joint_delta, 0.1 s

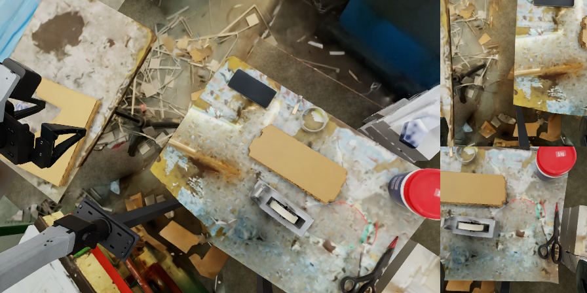R joints -12 77 98 -84 -7 -12, 275 -308 464, 46 3 -89, 4 -100 -2, 98. L joints 12 77 97 -85 6 11, 269 311 461, 44 -1 -90, -1 -100 1, 98. Camera 361 -26 807, 2 19 -98, 51 -85 -15

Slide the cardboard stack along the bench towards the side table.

R500500480518496481500 L497483462536497519500
